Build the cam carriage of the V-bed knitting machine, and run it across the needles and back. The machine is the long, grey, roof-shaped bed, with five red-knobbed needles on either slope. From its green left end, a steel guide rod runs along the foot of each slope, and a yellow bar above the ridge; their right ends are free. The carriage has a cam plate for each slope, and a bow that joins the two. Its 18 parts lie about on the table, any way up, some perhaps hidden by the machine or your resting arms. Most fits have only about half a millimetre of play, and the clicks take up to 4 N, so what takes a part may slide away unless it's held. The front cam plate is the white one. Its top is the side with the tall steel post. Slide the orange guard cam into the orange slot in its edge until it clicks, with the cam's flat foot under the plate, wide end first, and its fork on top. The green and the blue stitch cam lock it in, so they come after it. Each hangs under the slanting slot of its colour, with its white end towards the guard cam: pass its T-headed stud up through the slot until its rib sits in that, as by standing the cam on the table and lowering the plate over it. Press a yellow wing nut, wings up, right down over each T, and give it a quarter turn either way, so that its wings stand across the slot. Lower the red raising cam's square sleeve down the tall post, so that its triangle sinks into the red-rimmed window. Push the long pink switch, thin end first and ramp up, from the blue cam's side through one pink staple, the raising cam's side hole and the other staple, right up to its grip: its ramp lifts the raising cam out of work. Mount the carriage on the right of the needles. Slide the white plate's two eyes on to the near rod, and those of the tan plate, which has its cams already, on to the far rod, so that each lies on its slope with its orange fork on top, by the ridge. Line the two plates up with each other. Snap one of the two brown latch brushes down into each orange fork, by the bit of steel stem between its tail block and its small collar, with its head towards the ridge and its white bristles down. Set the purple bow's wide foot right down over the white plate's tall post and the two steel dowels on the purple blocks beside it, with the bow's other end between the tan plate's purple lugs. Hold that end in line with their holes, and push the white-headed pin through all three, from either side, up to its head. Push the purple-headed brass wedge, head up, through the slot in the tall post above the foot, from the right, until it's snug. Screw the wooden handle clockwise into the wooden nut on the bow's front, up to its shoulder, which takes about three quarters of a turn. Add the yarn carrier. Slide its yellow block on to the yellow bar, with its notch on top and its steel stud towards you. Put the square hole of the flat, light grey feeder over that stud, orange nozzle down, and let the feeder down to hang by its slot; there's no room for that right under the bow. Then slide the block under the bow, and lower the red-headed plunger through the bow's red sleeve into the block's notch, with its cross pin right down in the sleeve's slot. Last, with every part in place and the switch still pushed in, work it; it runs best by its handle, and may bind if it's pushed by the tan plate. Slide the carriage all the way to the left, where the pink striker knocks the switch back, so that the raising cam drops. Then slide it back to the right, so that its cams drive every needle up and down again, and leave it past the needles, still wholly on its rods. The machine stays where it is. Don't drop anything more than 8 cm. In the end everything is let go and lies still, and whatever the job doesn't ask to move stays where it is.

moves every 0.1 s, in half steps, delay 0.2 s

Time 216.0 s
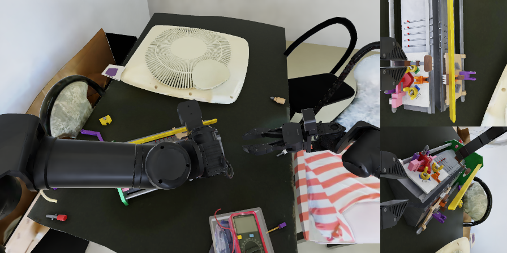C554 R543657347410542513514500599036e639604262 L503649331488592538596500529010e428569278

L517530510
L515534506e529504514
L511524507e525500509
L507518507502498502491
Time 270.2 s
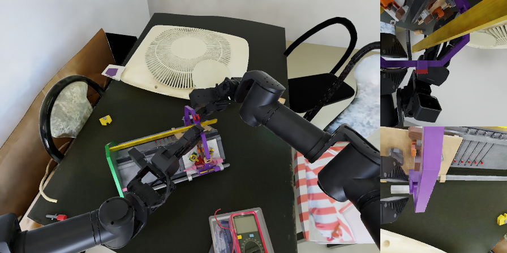C554 R500666383454586521472463589026e581606296 L506637347567500574501400499023e402610248

hold
hold
hold
hold
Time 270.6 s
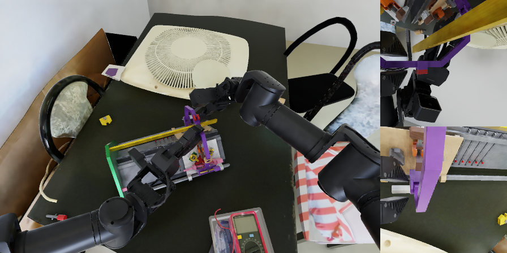C554 R501666383454586521472464589026e582606296 L506636347567499575500400499023e401610247

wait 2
R509484495 L486500484
R517468492 L473500470
R517456494 L466498465
R511452493 L470494464
R534470504504508499500 L466480480499500504500
R559490515508514497500 L463470493497500508500
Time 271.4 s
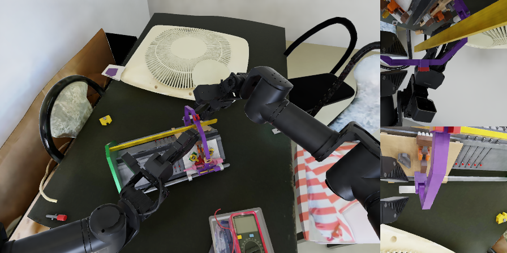C554 R505658382455586522472463589026e588605296 L499635341566500575500400499023e398607242

R553506515506512497500 L471470502499498506500
R549510512504512499510 L472480511498496512539
R557512515506516497510 L470490516493496521539
R574516521508520497508 L459484523493494525530
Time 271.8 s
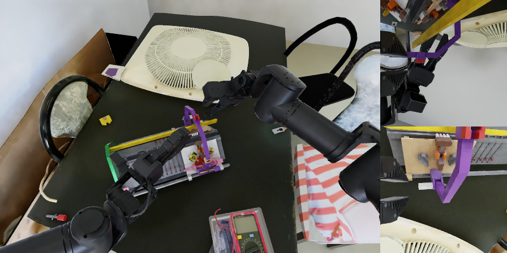C554 R514658384458586529479460589028e594606294 L495632341566505575506400502032e394602237

R543512509504510499500 L476484513498496514512
R543514509504510497500 L476488513498496514500
R555512515506514497500 L464496518493496521500
R572518519506518497500 L453488524493494523500
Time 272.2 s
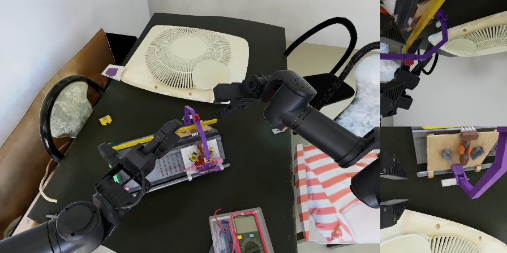C554 R527660389464585538488456589035e601608291 L488631345561520577521403508061e392598235

R545512512504512499500 L469488518496496514500e495494489
R543512509504512497500 L469492518496496514500e497498492
R555512515506514497500 L457500523493494521500
R572516519508518497500 L446494529495494526500
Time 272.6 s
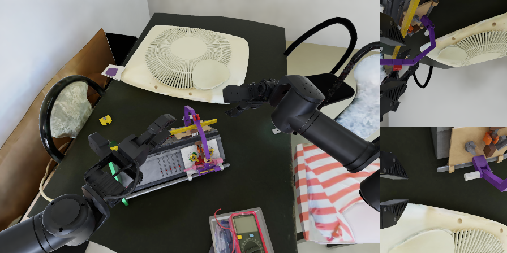C554 R536662391468584544495453588035e605609289 L482630348557529577531406513061e391596234

R545512512504512499500 L465492520498496516500
R543514509504510497500 L461496521496496514500
R556514517506514497500 L453504524491494521500
R574518519506520497500e514518482 L439498533493492525500
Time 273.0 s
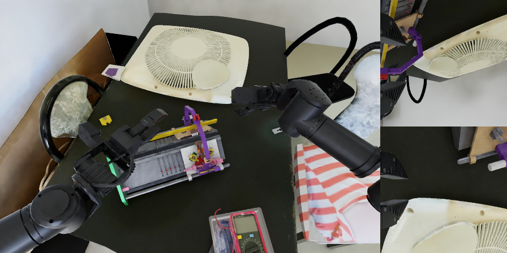C554 R547664395474583550502448586035e609611287 L475630352550539577543411517061e391594234

R545512510504512499500e505516489 L463494522498496514500
R543514509504512499500 L463500524496496514500
R557514515506514497500 L452508526493496521500
R572516519507518495500 L439504535493494525500
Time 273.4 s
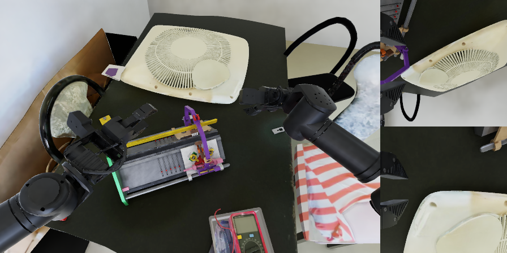C554 R558666398481581556510445583035e611613285 L465631357541549577553419524061e391592235

R547512512504512497500 L463500524496496516500
R545512512504512499500 L463502524496496514500
R559514515506516499500 L450512526493496521500
R576518518506520497500 L437514534493494525500
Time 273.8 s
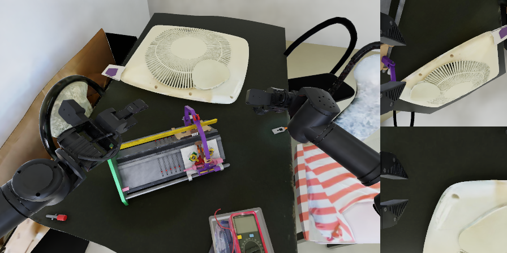C554 R570668402489578562517440578035e613614283 L455633363530559575564429529061e392590238

R547514510504512497500 L461508521496496516500e506508513
R545514512504510497500 L463510520494496513500e506510513
R559514515506514497500 L453520524492494519500
R572518519506518497500 L439522533493494523500
